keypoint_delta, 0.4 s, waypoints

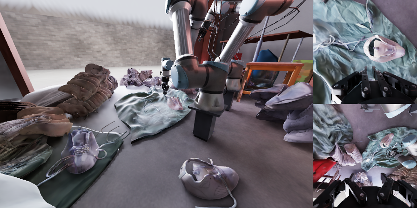R 408 -166 1257, -37 88 29, -67 -3 -74, 87. L 83 312 1054, 0 100 -1, 34 -1 -94, 21. Camera 449, 0 38 93, 100 1 0

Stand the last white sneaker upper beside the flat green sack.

L579502541491500495493500505
